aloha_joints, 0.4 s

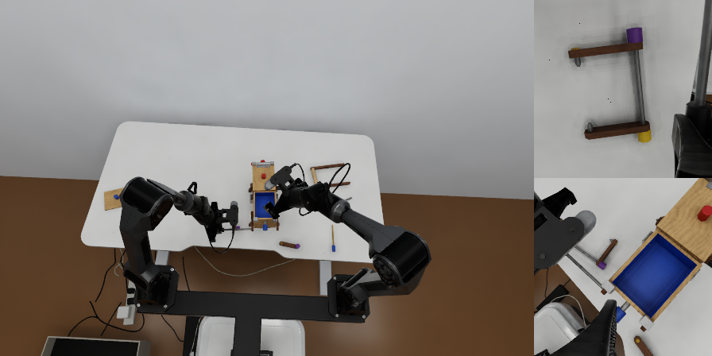R joints 40 81 -48 10 30 -15, 261 -67 287, 32 42 -85, 72 -69 -7, 99. L joints -30 108 -34 -31 17 86, 211 140 97, -7 -14 -99, -99 -8 8, 15. Camera -146 -27 1200, 47 0 -89, 5 -100 2
[-0.530, 1.885, -0.594, -0.547, 0.289, 1.500, 0.15, 0.697, 1.417, -0.832, 0.181, 0.515, -0.260, 0.99]

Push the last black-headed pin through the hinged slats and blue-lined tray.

[-0.545, 1.881, -0.621, -0.510, 0.321, 1.445, 0.00, 0.697, 1.417, -0.832, 0.181, 0.515, -0.260, 1.00]
